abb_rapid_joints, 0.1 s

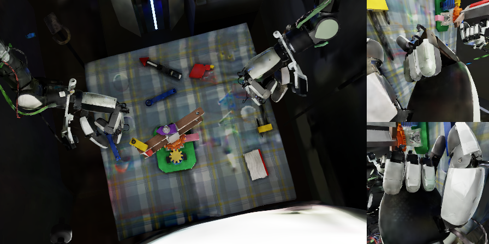R joints -55 -59 74 -52 58 -95, 467 -204 45, 50 5 -87, 7 -100 -2, 10, tips 40 91 69, 40 55 75, 22 77 8, 37 76 -6, 51 75 -20. L joints 52 -49 72 66 -54 69, 450 229 58, 26 1 -96, 2 -100 0, 25, tips 45 -95 68, 42 -42 69, 27 -70 9, 41 -69 -5, 55 -66 -17. Camera 666 -52 1104, -19 5 -98, 23 97 0
T_ROB_R: MoveAbsJ [-54.6,-59.2,74.0,-51.7,57.5,-95.2], vmax, fine, tool0;
T_ROB_R: g_MoveTo 9.8;
T_ROB_R: Set_thumb [39.6,91.3,69.0];
T_ROB_R: Set_index [40.3,55.0,74.8];
T_ROB_R: Set_middle [21.8,77.4,7.5];
T_ROB_R: Set_ring [37.4,75.9,-5.5];
T_ROB_R: Set_little [51.2,75.0,-19.6];
T_ROB_L: MoveAbsJ [51.8,-48.8,71.9,66.2,-53.8,69.5], vmax, fine, tool0;
T_ROB_L: g_MoveTo 25.3;
T_ROB_L: Set_thumb [44.6,-95.0,67.7];
T_ROB_L: Set_index [42.3,-42.4,68.9];
T_ROB_L: Set_middle [26.6,-70.1,8.6];
T_ROB_L: Set_ring [41.1,-68.6,-4.9];
T_ROB_L: Set_little [55.0,-66.2,-17.4];

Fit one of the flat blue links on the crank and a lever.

T_ROB_R: MoveAbsJ [-54.8,-59.2,73.9,-51.1,57.3,-96.2], vmax, fine, tool0;
T_ROB_R: g_MoveTo 0.0;
T_ROB_R: Set_thumb [39.6,91.4,69.0];
T_ROB_R: Set_index [40.4,54.7,74.9];
T_ROB_L: g_MoveTo 31.4;
T_ROB_L: Set_thumb [44.6,-94.3,67.6];
T_ROB_L: Set_index [42.3,-43.2,68.6];
